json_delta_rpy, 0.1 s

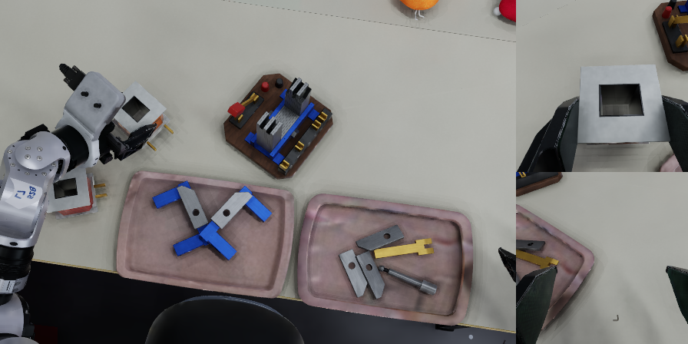R 258 -322 94, 62 58 -53, 61 -78 -13, 82. L 351 179 75, 66 -46 -60, -57 -82 1, 56. Camera 84 -18 916, 24 3 -97, 14 -99 0

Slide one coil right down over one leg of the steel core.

{"left": {"position": {"x": -0.4, "y": 0.1, "z": -0.2}, "rotation": {"roll": 0.1, "pitch": 0.2, "yaw": 0.1}, "grip": 0.19}}
